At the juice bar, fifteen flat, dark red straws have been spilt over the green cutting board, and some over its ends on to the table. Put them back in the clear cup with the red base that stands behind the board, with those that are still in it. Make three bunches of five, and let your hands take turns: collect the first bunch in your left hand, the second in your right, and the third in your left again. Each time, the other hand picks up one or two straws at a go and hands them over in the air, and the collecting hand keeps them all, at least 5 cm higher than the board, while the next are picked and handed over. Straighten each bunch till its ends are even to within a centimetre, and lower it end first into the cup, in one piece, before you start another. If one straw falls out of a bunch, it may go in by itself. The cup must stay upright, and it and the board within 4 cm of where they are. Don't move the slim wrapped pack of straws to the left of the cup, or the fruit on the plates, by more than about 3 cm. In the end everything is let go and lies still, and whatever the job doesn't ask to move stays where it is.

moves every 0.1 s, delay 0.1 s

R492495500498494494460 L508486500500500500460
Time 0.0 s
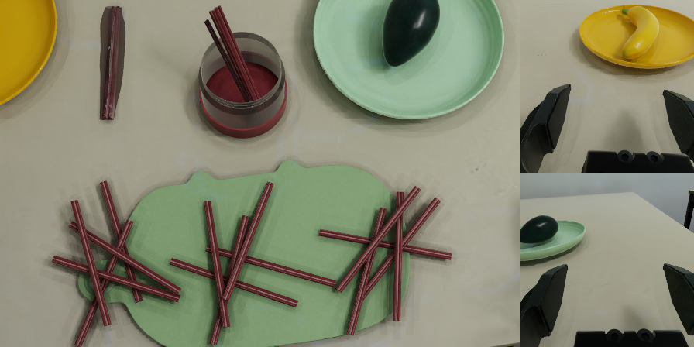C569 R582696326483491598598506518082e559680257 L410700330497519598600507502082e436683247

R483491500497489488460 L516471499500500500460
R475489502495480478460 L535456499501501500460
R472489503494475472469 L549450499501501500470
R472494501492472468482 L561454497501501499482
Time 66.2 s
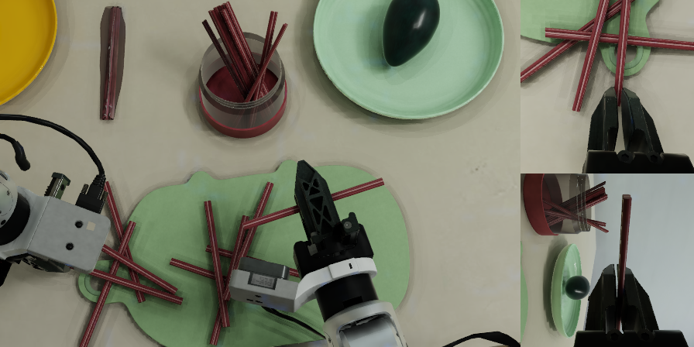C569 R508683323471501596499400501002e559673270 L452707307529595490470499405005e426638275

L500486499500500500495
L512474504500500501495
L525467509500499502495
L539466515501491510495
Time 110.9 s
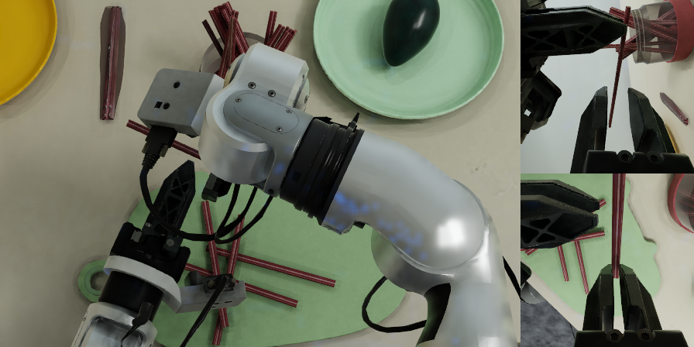C569 R495687321490600501537503593005e527641294 L483684323536502593479598506018e432666273

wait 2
R497500491
R493500482499500499496
R491500474
R490501469496502499496
R490503465494501500496
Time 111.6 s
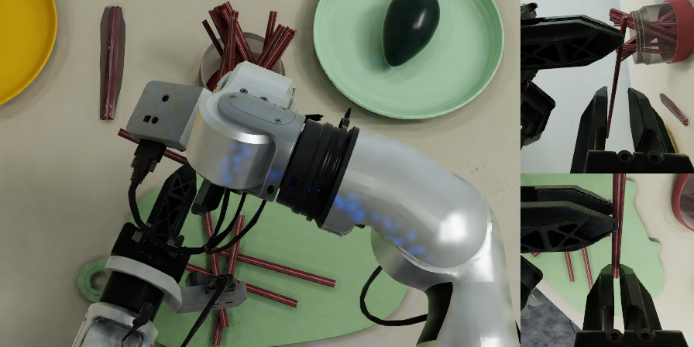C569 R493686318492600505537499593005e527638294 L483684323536502593479598506018e433666273

R491504469494501500496
R495503481496501500496
R498501491497501500496
R500501497
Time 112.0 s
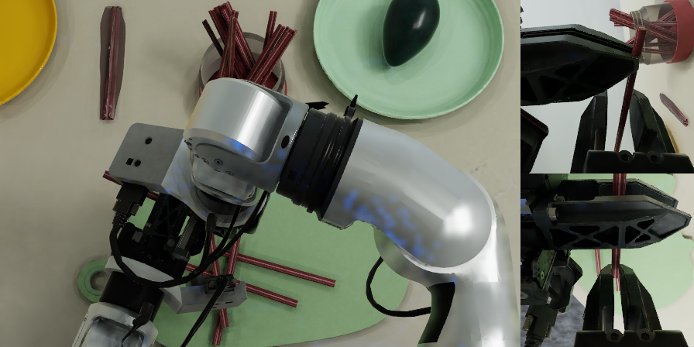C569 R491686309493600500537503593005e526634293 L483684323536502593479598506018e433666273

hold
hold
hold
L499500500500499500488
R500501498 L499500500500499500488
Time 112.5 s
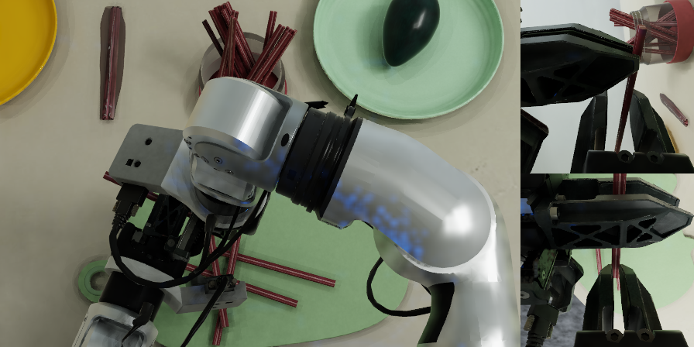C569 R491686309493600500538503593005e526634293 L483684323536502593479598506015e433666273

R500500498500500500514 L499500500500499501488
R500500498499500500509 L500500500500500500495
R501498499499500500505e502488498
R502497501e502485497
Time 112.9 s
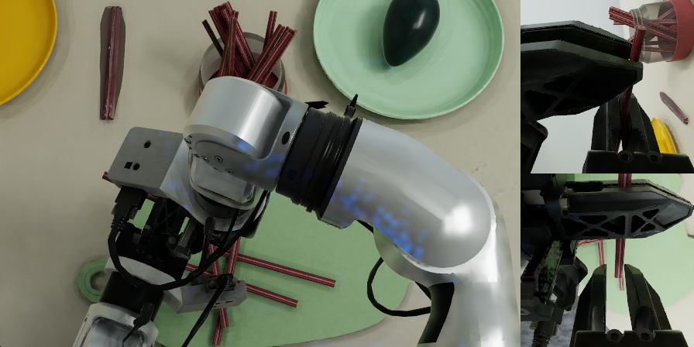C569 R491686308493600499538504593015e527633293 L483684323535502594479598506002e433667274

R507491498
R512488494
R510489498501490500500
R504494502502478498500e502487496 Le498504494
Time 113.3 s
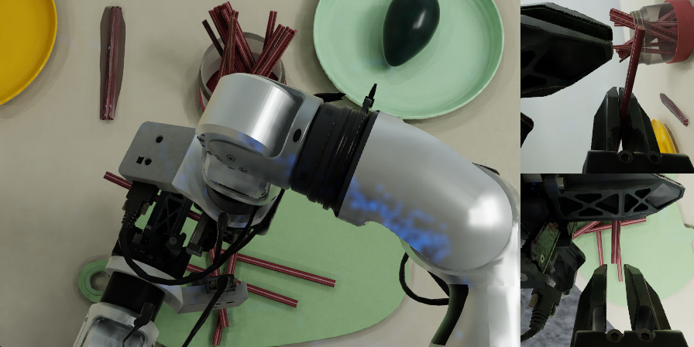C569 R494683307493600498537505593014e529629292 L483684323536502593479598506002e432666273

R499500511506466497500e497484495 L486500502e485498485
R498505514507459496500 L472499505
R498510511506455495500 L458498508
R497510511506454495500 L454500509
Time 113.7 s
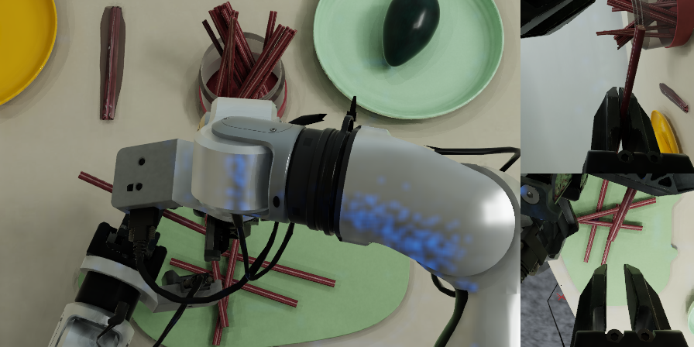C569 R493683309496600499499501600014e529625291 L476684323535502594478597506002e427664268

R496510510506454495500 L449500510
R496510511506454496500 L448501510
R495509510506454496500 L453502509
R494509510506454497500 L458502508
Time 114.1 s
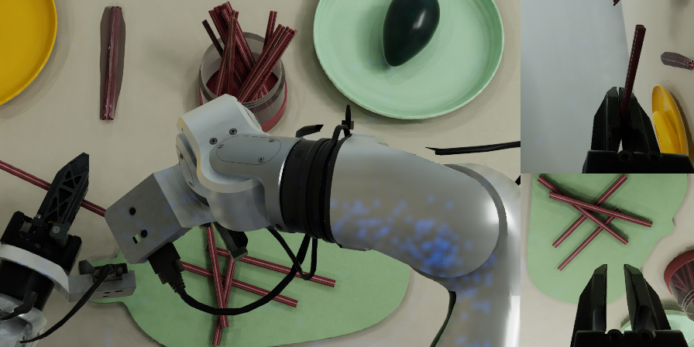C569 R491687312500600503446497584014e528625291 L458683325536501593478597507002e419654259

R494511511506455497500 L474502506
R494511510506454497500 L485502504
R494512510506454496500 L493502502
R494513510505455496500e495517504 L494501502
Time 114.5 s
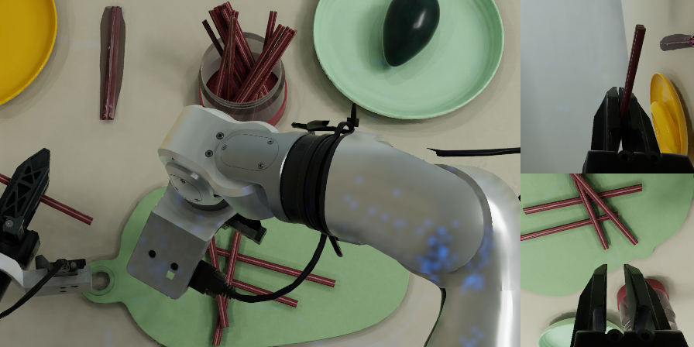C569 R489691314501600509410496543014e527628292 L451683326538501593480598507002e418650257

R493514510504459497500e493519504 L493501502
R493513511504462498500 L493501502
R493515510504472499500 L494501502
R495519509503482499500 L497501501
